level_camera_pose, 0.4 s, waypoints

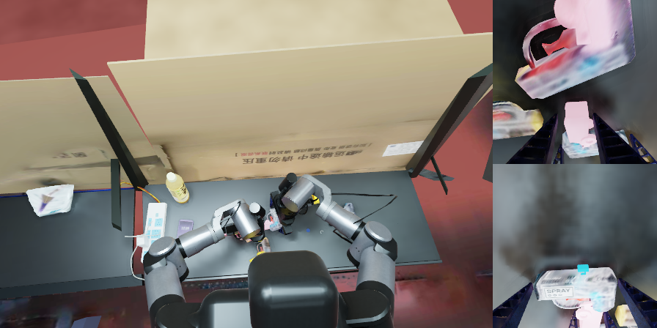R 112 1352 308, -15 99 -5, 30 0 -95, 102. L 52 1353 269, 20 98 8, -14 -5 99, 44. Camera 1367, 0 93 37, 100 0 0
R528838327485599495530500405102 L513838317520598508486495599044

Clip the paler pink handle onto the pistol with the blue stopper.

R533821329485599495530500405103 L503819318519598508485495599044
